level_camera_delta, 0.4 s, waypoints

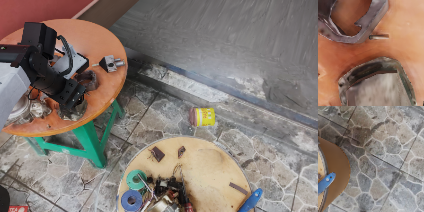R 374 412 180, 0 90 45, 100 0 1, 98. L -251 561 417, 6 92 38, 85 15 -50, 77. Camera 705, 0 83 55, 100 0 0

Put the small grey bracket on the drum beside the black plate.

R500500500 L485465505500518503501
